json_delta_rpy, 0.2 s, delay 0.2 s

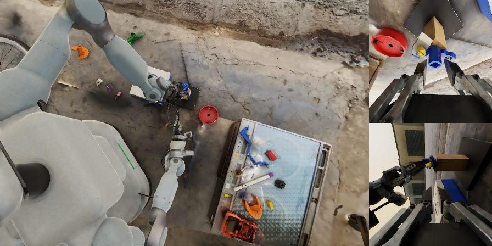R 385 41 146, 58 81 -9, 0 -11 -99, 11. L 484 122 168, 49 -6 -87, 13 99 1, 34. Camera 319 -126 1253, 6 9 -99, 83 -56 0

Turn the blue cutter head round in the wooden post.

{"left": {"position": {"x": 2.1, "y": 0.1, "z": -2.7}}}
